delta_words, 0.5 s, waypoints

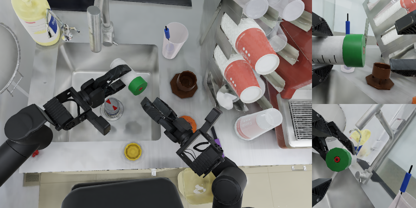R 70 726 234, -65 17 74, 52 81 27, 79. L -6 744 326, 75 19 63, -3 97 -25, 52. Camera 1165, 12 95 29, 99 -12 0

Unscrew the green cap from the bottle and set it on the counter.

R left 32 down 6 away 39 tipaway 0 open 2 L right 0 tipaway 0 close 42
